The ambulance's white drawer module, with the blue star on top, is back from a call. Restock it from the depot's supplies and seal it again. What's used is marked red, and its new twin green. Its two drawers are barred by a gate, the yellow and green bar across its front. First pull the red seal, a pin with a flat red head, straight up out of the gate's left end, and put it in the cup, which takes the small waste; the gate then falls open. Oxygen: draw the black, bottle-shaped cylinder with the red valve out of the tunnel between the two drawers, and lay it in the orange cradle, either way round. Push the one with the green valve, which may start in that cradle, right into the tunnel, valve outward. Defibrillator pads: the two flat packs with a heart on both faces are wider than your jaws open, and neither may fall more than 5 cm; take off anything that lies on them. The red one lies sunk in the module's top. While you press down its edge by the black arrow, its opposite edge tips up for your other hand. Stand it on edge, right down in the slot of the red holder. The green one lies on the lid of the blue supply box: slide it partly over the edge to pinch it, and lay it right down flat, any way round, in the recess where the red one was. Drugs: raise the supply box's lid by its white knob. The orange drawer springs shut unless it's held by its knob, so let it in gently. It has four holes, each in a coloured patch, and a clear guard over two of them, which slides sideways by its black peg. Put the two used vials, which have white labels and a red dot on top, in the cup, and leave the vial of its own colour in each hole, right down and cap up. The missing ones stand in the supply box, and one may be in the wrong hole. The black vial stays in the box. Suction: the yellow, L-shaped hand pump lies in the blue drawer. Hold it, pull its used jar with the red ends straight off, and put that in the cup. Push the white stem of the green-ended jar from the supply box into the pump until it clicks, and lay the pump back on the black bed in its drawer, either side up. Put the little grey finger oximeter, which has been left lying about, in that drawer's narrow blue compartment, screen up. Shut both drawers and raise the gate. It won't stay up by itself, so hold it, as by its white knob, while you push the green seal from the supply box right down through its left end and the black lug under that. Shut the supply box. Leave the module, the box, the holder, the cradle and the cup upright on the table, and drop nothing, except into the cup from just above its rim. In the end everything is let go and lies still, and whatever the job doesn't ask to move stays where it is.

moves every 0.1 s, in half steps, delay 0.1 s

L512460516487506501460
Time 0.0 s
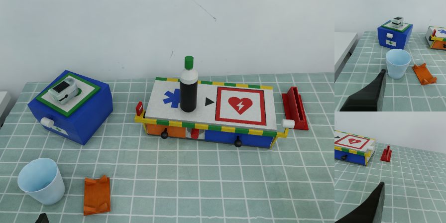C548 R583600292507530595599484498100 L435605292507532594600497494100

L524420534475514502460
L538398564471518502460
L546400584471520502470
L546434587472516504484
L542458582476512503495
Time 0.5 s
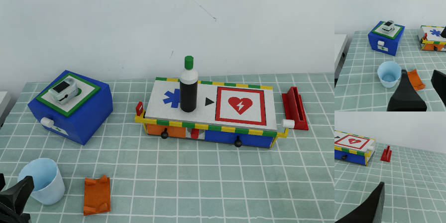C548 R583600292507530595599484498100 L442588304516551585598497483037

L539474577479508504500
L528484551485506502500
L530490552487506501500
L536496560486506504500
L543498572484508505500
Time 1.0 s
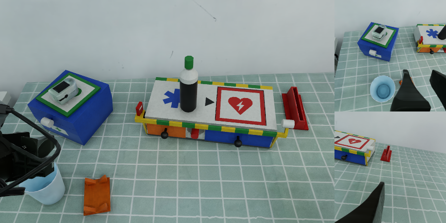C548 R583600292507530595599484498100 L448585316519560577598497479036

L531496553489506502500
L533504552489506502500
L541512557488506503500
L550514568486508504500
L535512549489506502500
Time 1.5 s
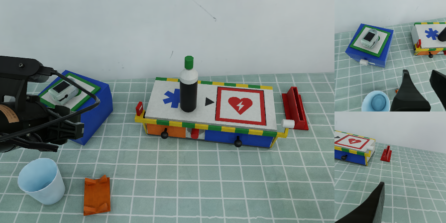C548 R583600292507530595599484498100 L455587329520568570597498474036

L536516546490506504500
L542524552490506504500
L551530562489508505500
L537522543490504504500
L537526540490504504500
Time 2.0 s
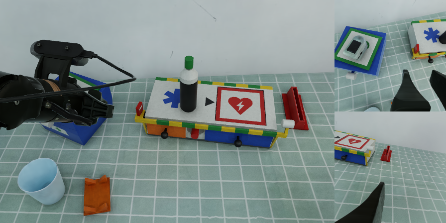C548 R583600292507530595599484498100 L463592340521575563595498470036

L544534543490504504500
L550540549490506504500
L537530536493504504500
L531526530495504503500
L528524525495504503500
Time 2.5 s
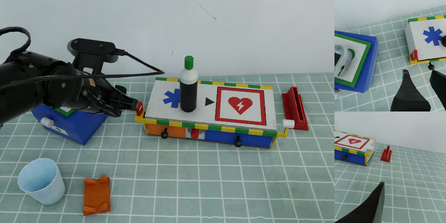C548 R583600292507530595599484498100 L471599348521579558595499467036

L528524522495502503500
L524522520495502503500
L522516517
L517512513
L516510511498502501500
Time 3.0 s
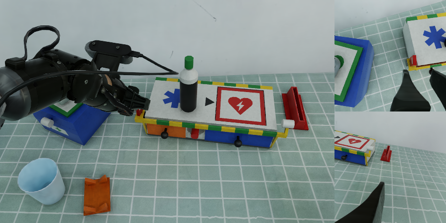C548 R583600292507530595599484498100 L475605352520581554594500466036

L515510512
L516510514498502501500
L515510512
L513506509
L508502505
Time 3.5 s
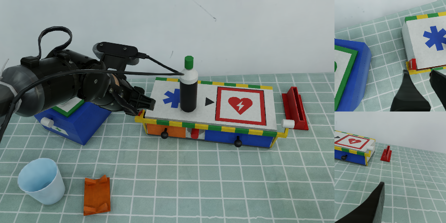C548 R583600292507530595599484498100 L477607354520582553594500465036

L507498503
L507498503
L507498503
L507498503
L504498502
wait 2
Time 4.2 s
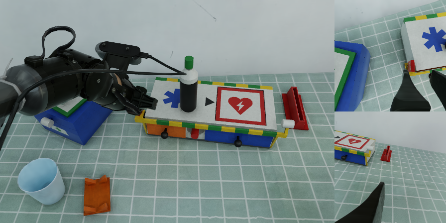C548 R583600292507530595599484498100 L478607354520582553594500465036

hold
L504514510
L505526516
L507532519
L506520517
L506512517
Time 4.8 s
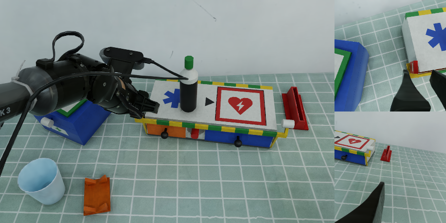C548 R583600292507530595599484498100 L478613355519584551594500465036

L506508517
L506508517505500497500
L505510516
L505510516
L503510517
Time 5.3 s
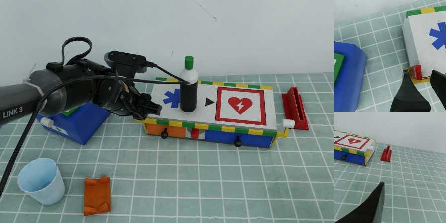C548 R583600292507530595599484498100 L479615357519583552594500465036

L502508515
L501502513
L502496511
L501494509
L500494507
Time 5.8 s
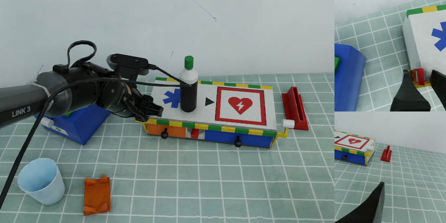C548 R583600292507530595599484498100 L480617358519583552594500465036

L500494507
L500494507
L499496506
L499498503
hold
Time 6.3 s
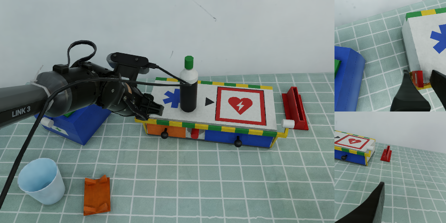C548 R583600292507530595599484498100 L480617359520582553593500464036

hold
hold
L499500498500500500464
L499500498500500500464
L499500498500500500480
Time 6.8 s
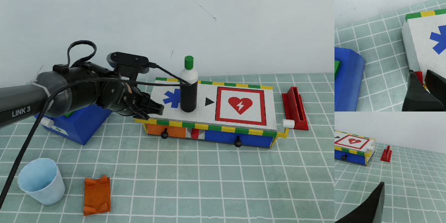C548 R583600292507530595599484498100 L480617359520582553594500465013

L502502496500500500494
L502502496500500500494
L503500498499500498494
hold
hold
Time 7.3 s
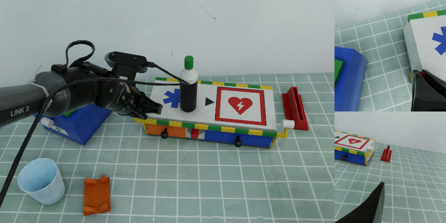C548 R583600292507530595599484498100 L479617360520582554594500465006

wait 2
L499478498
L499456498
L486436492500502504494
L473424487500502507494
L449440475497506514494
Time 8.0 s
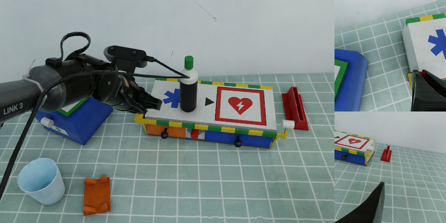C548 R583600292507530595599484498100 L479610358520583553593501464007

L430460468496508519494
L418474467495508522494
L414484457493510523494
L413488453494510525494
L415488452493512523494
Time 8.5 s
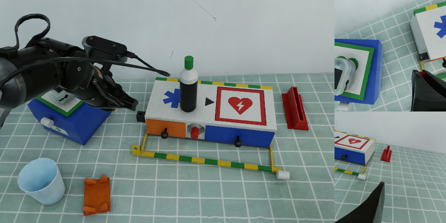C548 R583600292507530595599484498100 L467604352513586549590510457007

L419490450493512523494
L419492447492512524494
L423492445492512524494
L423494442491512523494
L423494438491512523494
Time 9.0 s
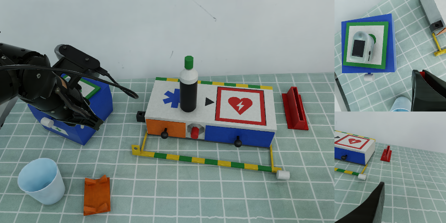C548 R583600292507530595599484498100 L453602341505590544583520449007

L426496438491512523494
L428498434488512522494
L433500436487512520494
L441500440488510519494
L452500450491508515494
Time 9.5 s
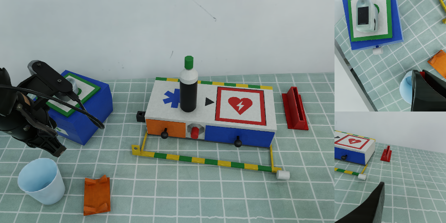C548 R583600292507530595599484498100 L440602328498593538575526439007

L462508462493506511494
L468516473494504509494
L473520477495502508494
L478516483497502507494
L481510488499502506494
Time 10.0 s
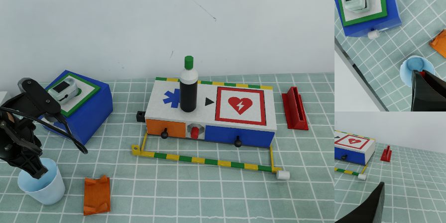C548 R583600292507530595599485498100 L435605321494594533571527435007

L481506493
L482506495502502506494
L482508495
L485506495
L487502499
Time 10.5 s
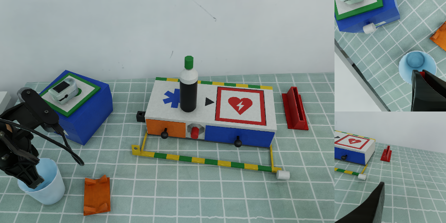C548 R583600292507530595599485498100 L433608319493595531569527433007

L488498500
L489496502
L489494502
L490494504
L490496504
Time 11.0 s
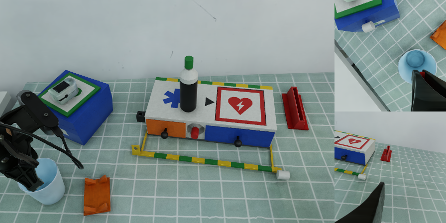C548 R583600292507530595599485498100 L433608318493595532569528433007

L492496503
L494496502
L497498502
hold
hold
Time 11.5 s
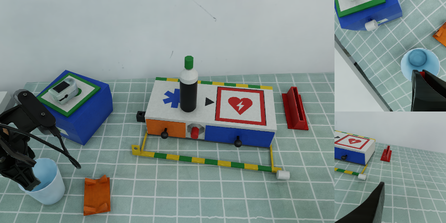C548 R583600292507530595599485498100 L432608318492594532569529434007

hold
L500500500500500500528
L500500500500500500528
L500500500500500500519
hold
hold
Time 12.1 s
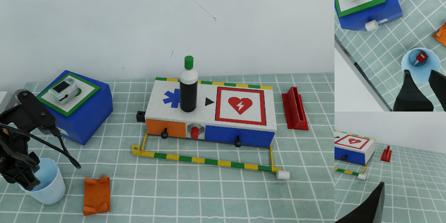C548 R583600292507530595599485498100 L432608319492594533569529434033

hold
hold
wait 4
R495490503498502511460 L519496523504492500500
R492482505495502522460 L539492546509484499500
R487476506494502528460 L546490558512480497500
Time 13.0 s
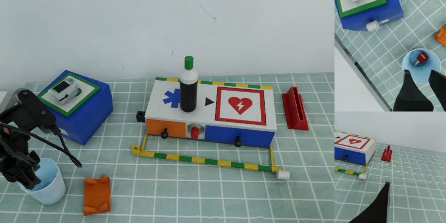C548 R583600292505532595599489498065 L434607321490593534571531436033

R488472507493504530479 L556498559513478494500
R488472507492504529492 L562506558514480491500
R489472509492504529500 L570510558515480490500
R488472510492504529500 L575512555515480490500
R486474511490504530500 L580512551516482488500
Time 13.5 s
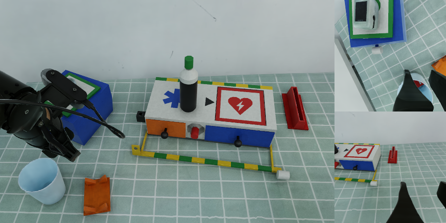C548 R580595294501536593600508496045 L444607332489590542579534448033

R489474512490504530500 L582512548516484488500
R488472515491504527500 L585512541515486486500
R488472515491504527500 L589514536514486484500
R489474516491504527500 L590514533513488483500
R485474517490506525500 L591516528513488483500
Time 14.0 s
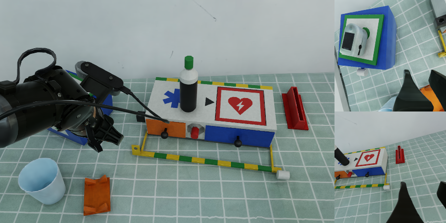C548 R577590297497542591595528490045 L462609341492586551587531461033

R489482512493504519500 L563512517507492489500
R492490505495502510500 L535508506503496493500
R497496502 L514506503
L508506502
R498496501 L508506502
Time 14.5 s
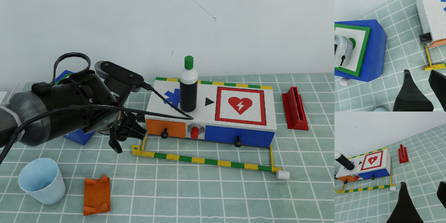C548 R576588298495545589593535488045 L469610343494584554589528465033

R498496501 L506506501
L506504501
L506502501
L504500500
hold
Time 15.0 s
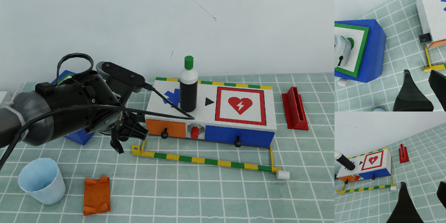C548 R576587298495545589593536488045 L469611343494584553590528465033

hold
R496516493487500501500 L529504505506498494500
R490532485474500504500 L559510510509494487500
R484522489474500512500 L580514511511494484500
R480506498481500519500 L585514508510494482500
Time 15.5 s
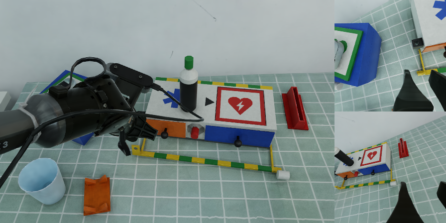C548 R575590297493552585592536485045 L475612344496583556591526467033

R478492507488500522500 L585514503509494480500
R486474519501502523500 L584514499506494480500
R497460528511506521500 L585516496506494480500
R504448536519508519500 L583516493506496480500
R496454535513508520500 L582518488504496481500
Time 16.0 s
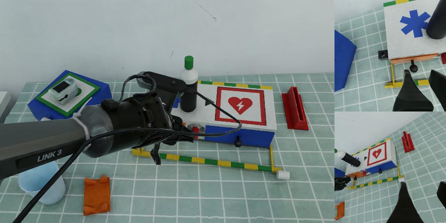C548 R572587299487555583585549481045 L494616344505580560595515472033

R490462532503506524500 L583518485503496479500
R487472527495506527500 L582516484502496480500
R489482516496504519500 L552510489501498487500
R484484520492506524500 L523504495501498494500
R478482526486508530500
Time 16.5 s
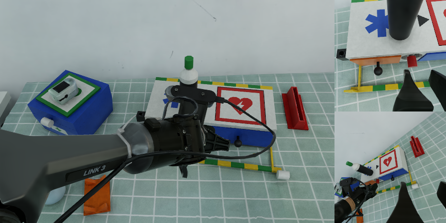C548 R569580305483552584577561478045 L509620341514577562596504474033

R473478532485510536500
R473480529485510533500 L495498503
R479486523487508527500 L495498503
R487492513491504515500 L497498502
R490496511493502511500
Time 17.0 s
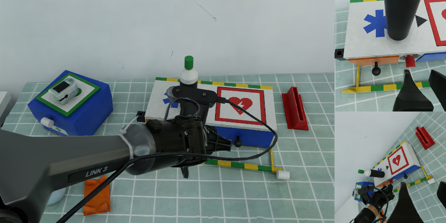C548 R565576311476556579560573467045 L510620341514577562597503474033

R488494510493502511500 L496500500
R488494510492504514500 L496500500
R486492511492504514500
R489494512494504513500
R489494512494502513500
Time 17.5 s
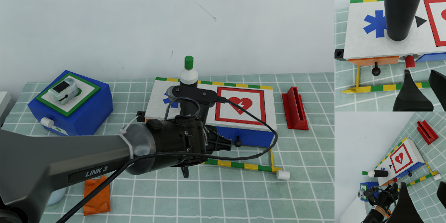C548 R563575313474558577553576462045 L510620341514577562597503474033

R491496508495502510500
R495496503497500507500
hold
hold
hold
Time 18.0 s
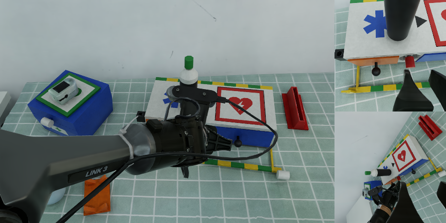C548 R561575314471558576549577460045 L510620341514577562597503474033

hold
hold
hold
L499512510
L501524521
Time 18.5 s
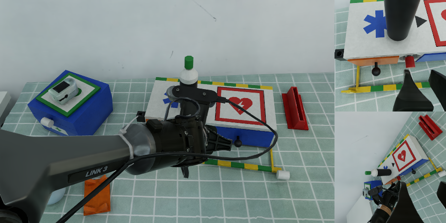C548 R561575314471558576549577460045 L510620341514577562596503474033

L500522519
L501522521
L504518521
L505518523
L506514517
